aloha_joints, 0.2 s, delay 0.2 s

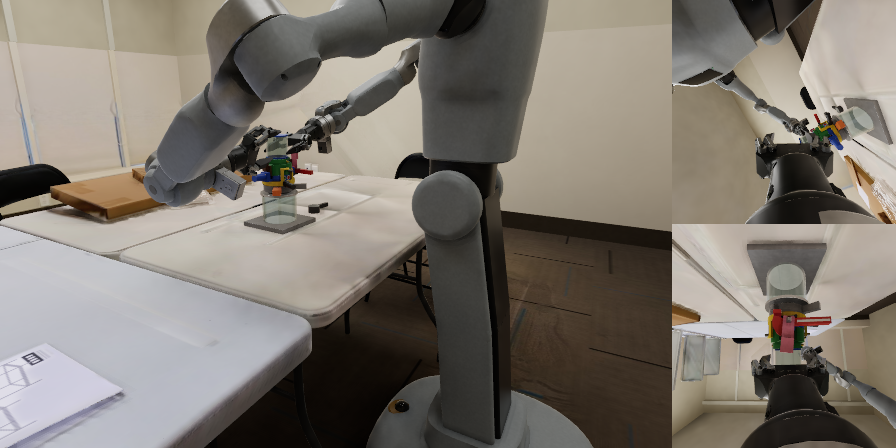R joints 15 49 -87 78 -103 -23 44, 520 2 212, 6 96 -26, -100 7 0, 80. L joints 28 -21 44 -80 83 -27 -76, 402 158 252, 2 -100 9, 46 -7 -89, 73. Camera -246 975 371, 49 -82 -29, -86 -51 0
[0.483, -0.370, 0.772, -1.400, 1.444, -0.472, -1.330, 0.72, 0.266, 0.848, -1.513, 1.360, -1.794, -0.397, 0.767, 0.79]

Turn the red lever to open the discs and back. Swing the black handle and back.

[0.467, -0.334, 0.767, -1.471, 1.438, -0.484, -1.203, 0.33, 0.273, 0.815, -1.515, 1.363, -1.793, -0.401, 0.799, 0.79]
